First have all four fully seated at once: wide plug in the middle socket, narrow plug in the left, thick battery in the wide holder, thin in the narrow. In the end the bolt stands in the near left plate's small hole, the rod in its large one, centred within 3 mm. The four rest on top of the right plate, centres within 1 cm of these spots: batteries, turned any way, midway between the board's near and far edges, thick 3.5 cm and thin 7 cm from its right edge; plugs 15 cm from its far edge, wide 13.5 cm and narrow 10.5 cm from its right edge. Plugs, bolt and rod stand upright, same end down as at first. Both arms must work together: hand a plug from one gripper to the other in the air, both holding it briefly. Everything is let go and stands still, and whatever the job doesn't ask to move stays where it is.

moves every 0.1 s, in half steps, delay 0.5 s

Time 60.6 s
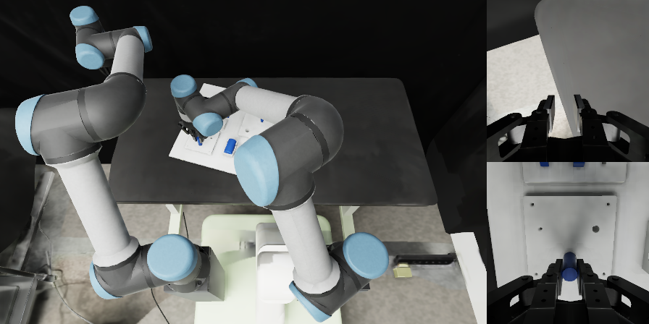C563 R451746400500600500595500470015 L371729456500600500595500470021

hold
R502500500500500500514
R502500500500500500513
R502486500500500500513
R500470500500500500506
R502446500
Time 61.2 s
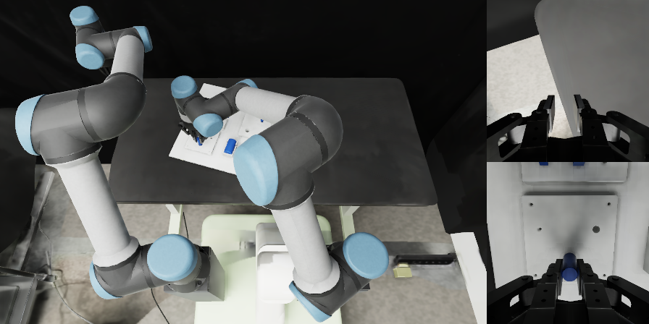C563 R451747400500600500595500470015 L371729456500600500595500470021

R504430500
R534444492492500504500
R559466487484500507500
R603488477472500509492
R625490469468500510492
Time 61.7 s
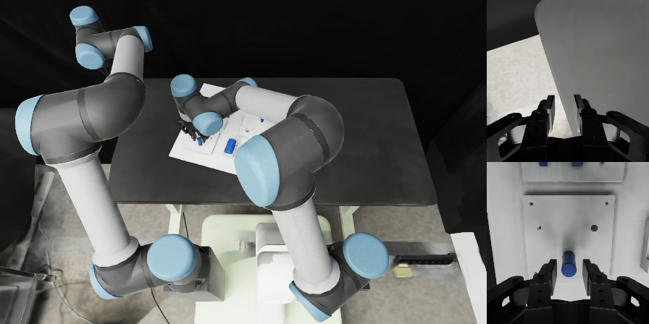C563 R451744400500600499595500470028 L371729456500600500595500470021

R640498465465500512492
R636502465465500512500
R609528472470500510500
R581550478478500507500
R540552490490500505500
